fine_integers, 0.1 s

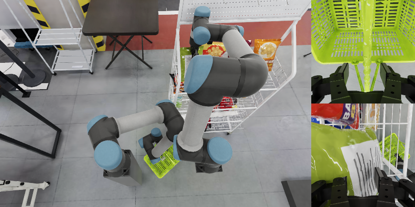R 580 -215 1071, -8 0 -100, -100 0 8, 36. L 174 -43 333, -34 -24 -91, 59 -81 -1, 47. Camera -175 42 1868, 48 -2 -88, -4 -100 0
58014,-21520,107101,21823,-21772,-867,3637,17397,-4336,33297,28043,9152,-6221,4692

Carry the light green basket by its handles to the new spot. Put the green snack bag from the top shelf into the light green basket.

57874,-21453,106505,21800,-21745,-978,4208,21203,2385,40016,27988,9110,-6215,4649
